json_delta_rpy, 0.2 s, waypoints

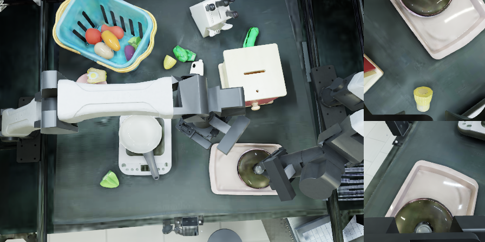R -189 -220 36, -20 64 -75, 95 30 0, 22. L -29 -39 72, -19 -20 -96, -74 67 1, 65. Camera -114 4 721, 13 -1 -99, -11 -99 -1

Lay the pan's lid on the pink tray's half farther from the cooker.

{"right": {"position": {"x": 0.1, "y": 0.2, "z": 0.7}, "rotation": {"roll": 0.0, "pitch": 0.0, "yaw": 0.2}, "grip": 0.00}, "left": {"position": {"x": -7.0, "y": -9.3, "z": -48.0}, "rotation": {"roll": -1.2, "pitch": 0.0, "yaw": 0.0}}}
